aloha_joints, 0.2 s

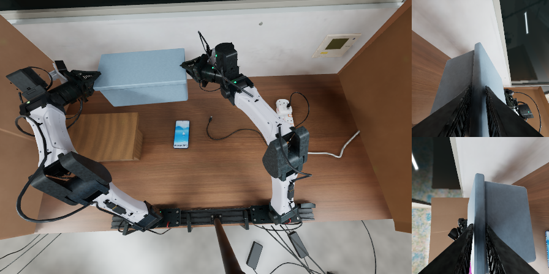R joints 24 124 113 -5 -33 77, 536 90 321, 51 83 -23, -5 -24 -97, 20. L joints 34 117 111 -33 60 -35, 505 424 323, 82 -50 -29, 5 -44 90, 22. Camera 60 31 803, 36 -1 -93, -4 -100 -1
[0.591, 2.043, 1.945, -0.567, 1.056, -0.605, 0.25, 0.420, 2.170, 1.978, -0.082, -0.576, 1.337, 0.22]

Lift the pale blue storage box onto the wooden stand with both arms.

[0.712, 1.730, 1.704, -0.520, 1.204, -0.537, 0.00, 0.509, 2.129, 2.064, -0.075, -0.690, 1.312, 0.00]
